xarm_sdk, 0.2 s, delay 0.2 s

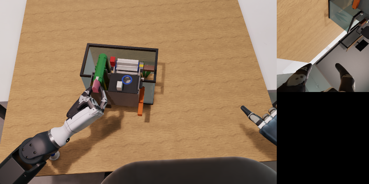R 348 -262 274, 80 25 -54, 20 74 64, 44, tips 11 89 175, 12 147 182, -3 97 122, -22 100 124, -41 101 123. L 455 135 248, 97 -19 16, -20 -98 3, 15, tips -10 100 173, -10 136 185, 4 98 123, 23 100 124, 41 103 123. Camera 109 34 886, 45 -2 -89, -5 -100 0
right.set_servo_cartesian([348.5, -262.1, 273.8, 130.3, 32.8, 132.3])
right.set_gripper_position(383)
right.move_thumb(11.3, 88.6, 175.0)
right.move_index(11.7, 147.2, 182.4)
right.move_middle(-3.1, 97.0, 122.2)
right.move_ring(-22.5, 99.6, 124.1)
right.move_little(-41.1, 101.2, 123.5)
left.set_servo_cartesian([454.8, 134.6, 248.2, 9.2, -80.5, 159.4])
left.set_gripper_position(128)
left.move_thumb(-9.6, 100.2, 173.5)
left.move_index(-10.2, 136.2, 184.9)
left.move_middle(3.7, 98.0, 122.8)
left.move_ring(23.0, 100.4, 123.9)
left.move_little(41.5, 102.7, 123.2)

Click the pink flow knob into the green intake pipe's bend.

right.set_servo_cartesian([348.6, -262.1, 273.9, 130.3, 32.8, 132.3])
right.set_gripper_position(427)
right.move_thumb(11.3, 89.3, 174.9)
right.move_index(11.7, 146.9, 182.4)
right.move_little(-41.1, 101.2, 123.4)
left.set_servo_cartesian([451.4, 135.1, 247.7, 8.4, -80.6, 160.2])
left.set_gripper_position(0)
left.move_thumb(-9.6, 100.1, 173.5)
left.move_index(-10.2, 136.0, 184.9)
left.move_little(41.4, 102.8, 123.0)
